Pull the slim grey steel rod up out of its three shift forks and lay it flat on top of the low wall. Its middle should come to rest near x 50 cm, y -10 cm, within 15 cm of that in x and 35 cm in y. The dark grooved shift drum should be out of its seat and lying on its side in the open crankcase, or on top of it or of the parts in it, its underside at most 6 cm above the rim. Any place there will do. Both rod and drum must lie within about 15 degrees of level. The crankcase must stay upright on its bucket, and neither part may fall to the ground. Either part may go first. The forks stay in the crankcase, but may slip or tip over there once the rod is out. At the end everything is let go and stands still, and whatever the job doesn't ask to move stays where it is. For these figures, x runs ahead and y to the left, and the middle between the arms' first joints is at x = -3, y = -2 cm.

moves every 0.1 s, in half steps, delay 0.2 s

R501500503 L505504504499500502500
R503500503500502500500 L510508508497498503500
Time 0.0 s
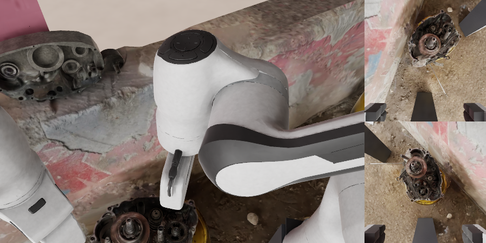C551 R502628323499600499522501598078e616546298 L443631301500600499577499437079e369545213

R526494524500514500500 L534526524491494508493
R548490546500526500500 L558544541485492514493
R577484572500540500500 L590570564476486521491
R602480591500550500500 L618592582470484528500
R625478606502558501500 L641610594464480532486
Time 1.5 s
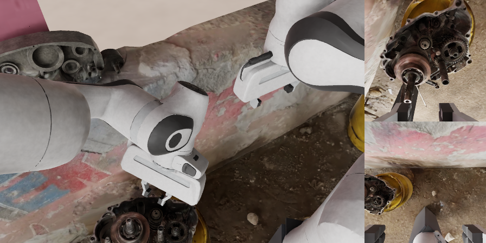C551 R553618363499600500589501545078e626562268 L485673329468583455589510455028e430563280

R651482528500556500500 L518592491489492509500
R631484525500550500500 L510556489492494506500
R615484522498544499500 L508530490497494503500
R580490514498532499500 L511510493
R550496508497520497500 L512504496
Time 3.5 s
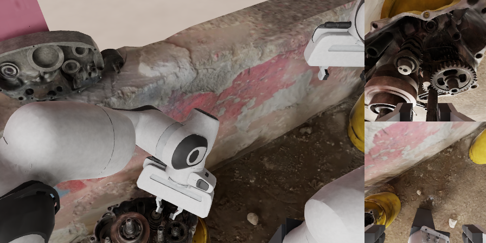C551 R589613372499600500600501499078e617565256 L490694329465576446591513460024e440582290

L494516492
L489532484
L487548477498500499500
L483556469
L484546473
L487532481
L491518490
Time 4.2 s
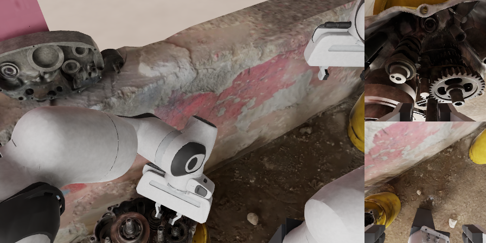C551 R589613372499600500600501499078e617565256 L489700326465576445591513460024e441584291

L493510496
L493504496
L493502496
L493502496
L493502496
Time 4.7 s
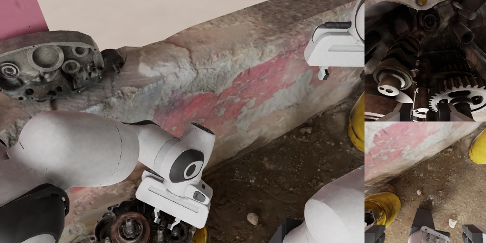C551 R589613372499600500600501499078e617565256 L488704325465576445591513461024e441586291

L493502496
L493500496
L493500496
L495498496
L495498496
L495498496
L495498496
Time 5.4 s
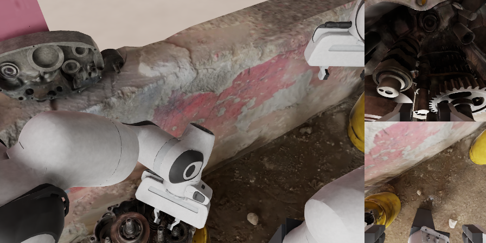C551 R589613372499600501600501499078e617566255 L488704325466576445591513460024e441585291

L495498496
hold
hold
hold
hold
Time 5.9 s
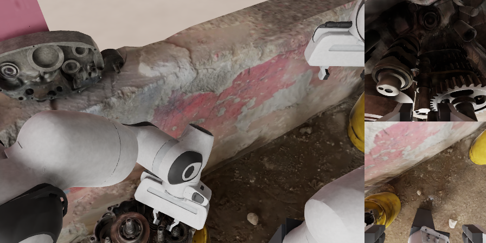C551 R589613372499600501600501499078e617566255 L488704325466576445591512460024e441585291

hold
L498496499
L498494499
L498496499
L498498499
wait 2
L501498503
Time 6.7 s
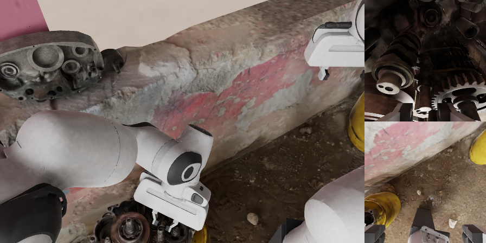C551 R589613372499600501600501499078e617566255 L487704324465576445591512460024e441584291

L501498503
L501498503
L501498503
L501498503
L501498503
L501498503
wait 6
L502500501500500500476
L502500501500500500476
L502500501500500500490
L502500501500500500490
L502500501500500500490
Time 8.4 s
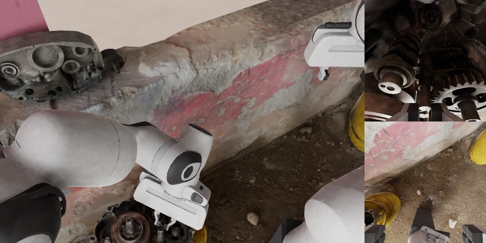C551 R589613372499600500600501499078e617566255 L487704324466576445591512460011e441584291

L502496501
L502494501
L502488501
L504484501
L504478499
L504472499
L504474499
L503476499
L503468497
L504458495
L504436493
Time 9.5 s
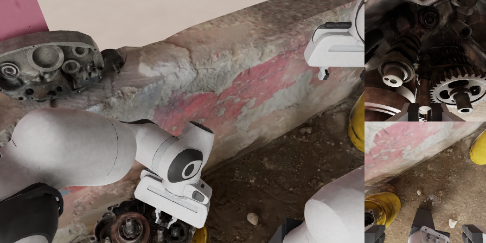C551 R589613372499600501600501499078e617566255 L488701325466577446591512460011e440583290

L507416492
L508394490
L508378488
L508372494503496503490
L508372501508494503490
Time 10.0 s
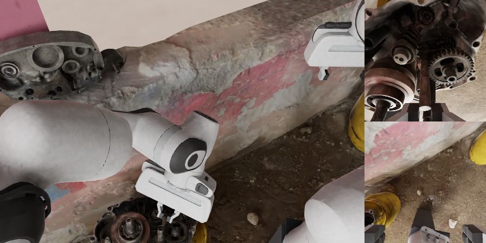C551 R589613372499600501600501499078e617566255 L490690325466577446590511459011e439577287

L508380520522490499490
L507386536532488498490
L503394560546486494490
L500400580559484495490
L498404592566484493490
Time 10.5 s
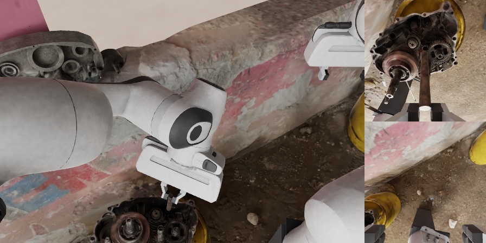C551 R589613372499600501600501499078e617566255 L494666329471583453592512463011e433566281

L498404594570482492490
L500404595570482492490
L502406596570480492490
L503410598570480492490
L505414603569480490490
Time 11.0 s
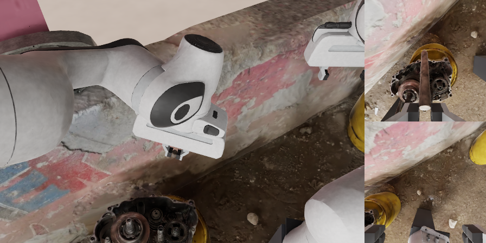C551 R589613372499600501600501499078e617566255 L496647348482598489597515479011e427556273

L507426616569482490490
L508438627567482489490
L511456643566482491490
L514470659565480490490
L524486673563482490490
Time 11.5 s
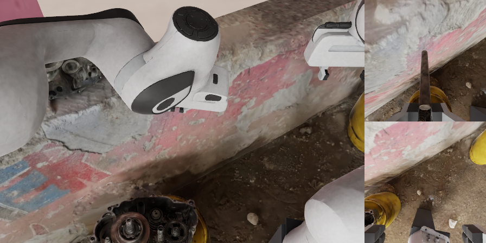C551 R589613372499600501600501499078e617566255 L498631369490594531599512497011e424553270

L533498684562482491490
L538514686553484495490
L544526682546486496490
L544540663534492499490
L544548646526494498490
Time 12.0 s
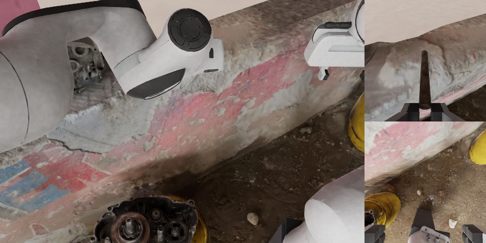C551 R589613372499600501600501499078e617566255 L499626398492579561599502510011e430561277

L534552617519496500490
L525552595513496498490
L518544565509496499490
L513536542506496496490
L510524527504496495490
